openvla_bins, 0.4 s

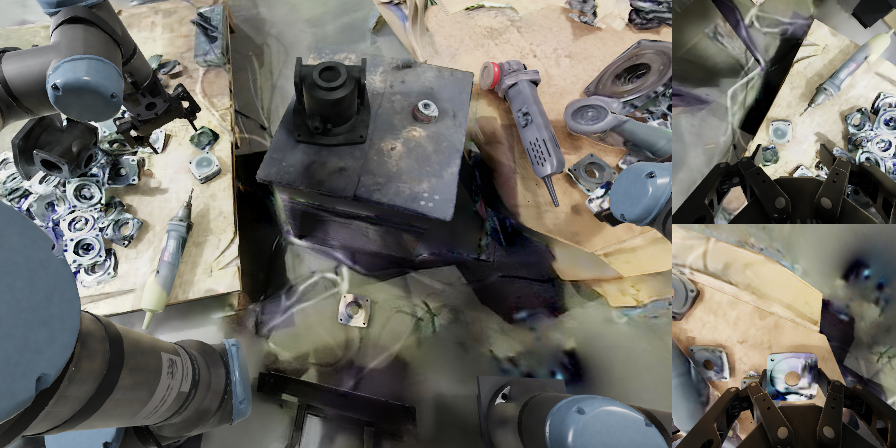R 542 -38 680, 0 26 97, -74 65 -17, 76. L -335 -175 725, 3 40 92, -79 57 -22, 88. Camera 871, -2 -40 -92

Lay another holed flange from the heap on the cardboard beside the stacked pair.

128 128 128 128 128 127 149 128 128 128 128 128 128 255
